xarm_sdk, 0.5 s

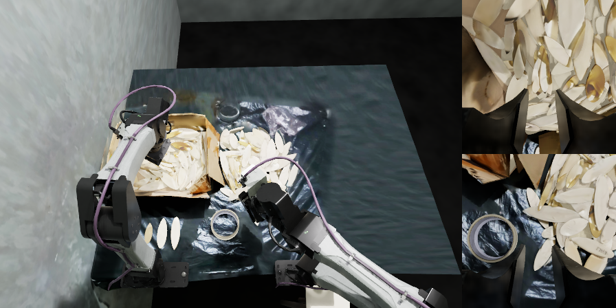R 192 -58 139, 62 49 -61, 62 -79 0, 32. L 356 239 108, 20 39 -90, 92 -38 4, 32. Camera -48 -10 918, 45 1 -89, -1 -100 -1
right.set_servo_cartesian([192.2, -57.7, 138.8, 179.9, -52.6, 38.3])
right.set_gripper_position(308)
left.set_servo_cartesian([355.7, 238.8, 108.4, 177.7, -25.7, 68.5])
left.set_gripper_position(309)

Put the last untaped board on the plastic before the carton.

right.set_servo_cartesian([192.2, -57.6, 139.1, 180.0, -52.7, 38.3])
right.set_gripper_position(316)
left.set_servo_cartesian([365.7, 242.5, 100.7, 181.0, -26.5, 71.5])
left.set_gripper_position(302)
